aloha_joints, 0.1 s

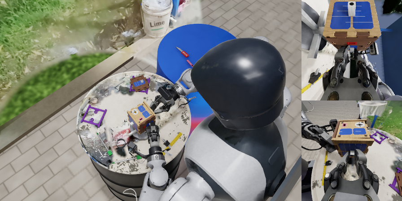R joints 0 -34 -26 -105 -28 -22 -15, 384 -26 131, 17 95 -27, 98 -18 0, 15. L joints 85 -44 -34 -122 -21 -12 22, 332 26 132, 77 -64 -1, 1 0 100, 12. Camera -13 398 1192, 36 -37 -86, -72 -70 0
[1.478, -0.764, -0.592, -2.121, -0.369, -0.211, 0.377, 0.10, 0.006, -0.600, -0.450, -1.829, -0.485, -0.383, -0.261, 0.12]

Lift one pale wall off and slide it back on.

[1.478, -0.764, -0.592, -2.121, -0.369, -0.211, 0.377, 0.00, 0.003, -0.602, -0.449, -1.826, -0.486, -0.383, -0.262, 0.27]
